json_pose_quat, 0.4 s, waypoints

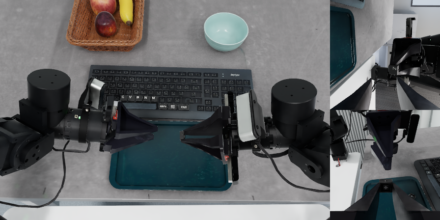R 175 -40 144, 6 96 -26, 99 -9 -7, 15. L 185 33 144, 0 -97 -26, 3 -25 97, 27. Camera -33 5 623, 48 0 -87, -1 -100 0
{"right": {"position": [0.175, -0.040, 0.144], "rotation": [0.433, -0.598, -0.519, -0.430], "gripper": 0.015}, "left": {"position": [0.185, 0.033, 0.144], "rotation": [0.610, 0.792, 0.012, -0.008], "gripper": 0.027}}

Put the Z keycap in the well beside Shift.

{"right": {"position": [0.175, -0.029, 0.155], "rotation": [0.475, -0.543, -0.506, -0.473], "gripper": 0.008}, "left": {"position": [0.177, 0.022, 0.160], "rotation": [0.672, 0.740, -0.001, -0.001], "gripper": 0.028}}
